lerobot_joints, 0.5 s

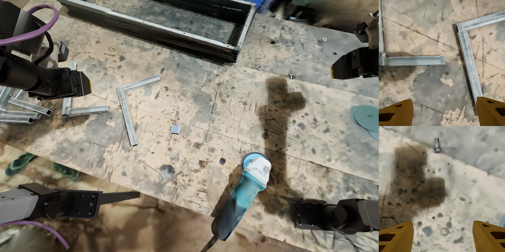R joints -3 97 89 -62 -5 -11, 385 -408 182, 35 6 -94, 15 -99 -1, 49. L joints -18 81 75 -65 -9 -26, 298 331 191, 36 5 -93, 16 -99 1, 53. Camera 64 2 577, 34 3 -94, 4 -100 -2
{"right_j1.pos": -3.2, "right_j2.pos": 97.0, "right_j3.pos": 88.9, "right_j4.pos": -61.8, "right_j5.pos": -4.6, "right_j6.pos": -11.0, "right_grip.pos": 53, "left_j1.pos": -18.0, "left_j2.pos": 80.6, "left_j3.pos": 74.9, "left_j4.pos": -64.9, "left_j5.pos": -8.9, "left_j6.pos": -26.0, "left_grip.pos": 57}

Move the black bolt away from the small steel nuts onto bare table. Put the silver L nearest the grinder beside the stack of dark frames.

{"right_j1.pos": -0.5, "right_j2.pos": 112.7, "right_j3.pos": 96.4, "right_j4.pos": -53.9, "right_j5.pos": -4.5, "right_j6.pos": -12.2, "right_grip.pos": 52, "left_j1.pos": -28.4, "left_j2.pos": 91.4, "left_j3.pos": 71.6, "left_j4.pos": -55.9, "left_j5.pos": -14.8, "left_j6.pos": -45.4, "left_grip.pos": 56}
